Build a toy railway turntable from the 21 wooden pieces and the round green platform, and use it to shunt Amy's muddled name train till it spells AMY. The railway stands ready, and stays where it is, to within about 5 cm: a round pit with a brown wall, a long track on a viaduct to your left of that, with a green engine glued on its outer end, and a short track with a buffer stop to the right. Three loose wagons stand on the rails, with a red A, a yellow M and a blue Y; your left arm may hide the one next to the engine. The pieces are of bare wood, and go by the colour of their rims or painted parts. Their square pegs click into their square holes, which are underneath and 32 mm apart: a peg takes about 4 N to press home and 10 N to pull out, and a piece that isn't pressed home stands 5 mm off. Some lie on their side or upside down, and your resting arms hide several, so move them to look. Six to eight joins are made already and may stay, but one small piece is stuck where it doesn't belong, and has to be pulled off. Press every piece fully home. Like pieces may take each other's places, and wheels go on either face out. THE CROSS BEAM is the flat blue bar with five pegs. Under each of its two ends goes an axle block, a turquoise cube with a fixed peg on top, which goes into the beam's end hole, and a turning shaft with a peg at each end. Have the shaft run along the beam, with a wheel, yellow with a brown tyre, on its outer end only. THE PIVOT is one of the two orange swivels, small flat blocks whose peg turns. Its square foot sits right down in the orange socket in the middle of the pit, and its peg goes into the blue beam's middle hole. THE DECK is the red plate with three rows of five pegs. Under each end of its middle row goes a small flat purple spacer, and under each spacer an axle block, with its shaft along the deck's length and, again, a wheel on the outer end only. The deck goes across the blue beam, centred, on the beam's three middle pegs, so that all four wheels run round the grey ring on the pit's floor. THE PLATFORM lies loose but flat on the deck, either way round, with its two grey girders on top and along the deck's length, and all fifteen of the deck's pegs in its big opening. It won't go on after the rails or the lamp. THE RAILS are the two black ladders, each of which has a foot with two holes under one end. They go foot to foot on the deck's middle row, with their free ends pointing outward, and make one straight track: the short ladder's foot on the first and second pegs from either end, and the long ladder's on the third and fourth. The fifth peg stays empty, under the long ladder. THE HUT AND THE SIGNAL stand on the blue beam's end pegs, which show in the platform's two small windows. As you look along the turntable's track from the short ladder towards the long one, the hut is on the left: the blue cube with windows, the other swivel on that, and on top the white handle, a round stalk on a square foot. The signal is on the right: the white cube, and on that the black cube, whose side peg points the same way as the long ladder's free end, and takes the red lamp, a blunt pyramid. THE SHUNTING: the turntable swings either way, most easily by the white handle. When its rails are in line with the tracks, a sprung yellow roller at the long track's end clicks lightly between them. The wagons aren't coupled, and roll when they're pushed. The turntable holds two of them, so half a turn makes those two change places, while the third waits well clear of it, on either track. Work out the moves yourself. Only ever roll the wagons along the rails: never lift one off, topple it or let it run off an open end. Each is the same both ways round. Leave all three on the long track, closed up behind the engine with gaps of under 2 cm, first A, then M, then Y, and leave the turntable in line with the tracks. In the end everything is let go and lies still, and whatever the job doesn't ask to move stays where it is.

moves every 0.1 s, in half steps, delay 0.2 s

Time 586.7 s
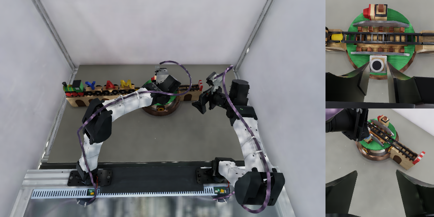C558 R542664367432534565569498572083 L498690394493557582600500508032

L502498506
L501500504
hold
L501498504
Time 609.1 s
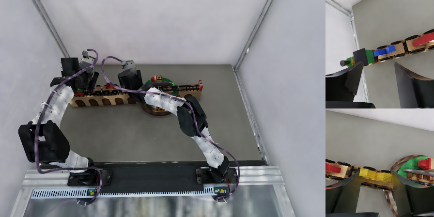C558 R460685409476538589596498527060 L402674398493563578592535480065

R585500509 L500494500
R584504507 L499494498
R584508507 L500494500
R586510507503496501500 L500494500
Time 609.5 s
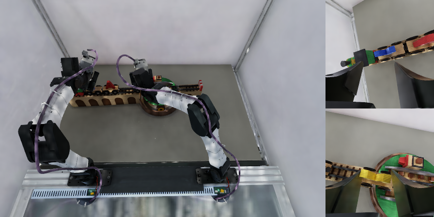C558 R474684411476538589596498527060 L402673398493562578592535480065

R586512507 L502494499
R588514506 L502494499
R587516504500500500500 L499494498
R587518504499502498500 L499496498
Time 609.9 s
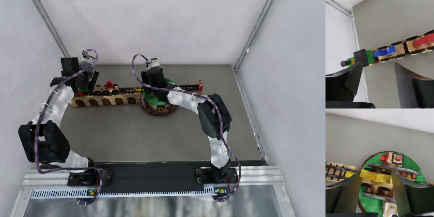C558 R489684412476537589596499527060 L402673398493562578592535480065

R587518504
R587520502499504498500
R584520501
R575522500499504498500
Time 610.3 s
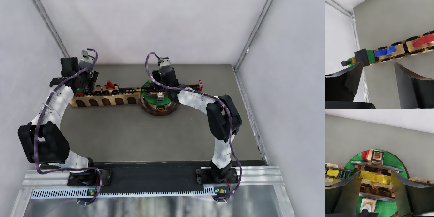C558 R503684413478538590597499525060 L402673398493562578592535481065

R561522500
R547522498499502498500
R537522497
R532524496499502498500
